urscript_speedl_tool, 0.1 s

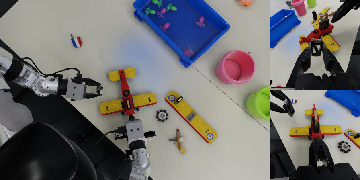R -8 827 13, -18 58 80, 98 2 21, 0. L -121 813 104, 87 50 -2, -15 24 -96, 27. Camera 905, 0 99 13, 100 0 0

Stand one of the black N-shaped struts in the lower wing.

speedl(in_tool([0.000, 0.000, 0.000, 0.00, 0.00, 0.00]), a=5) # right
rq_move(255) # right
speedl(in_tool([0.019, 0.068, 0.020, 0.32, 0.36, -0.48]), a=5) # left
rq_move(255) # left
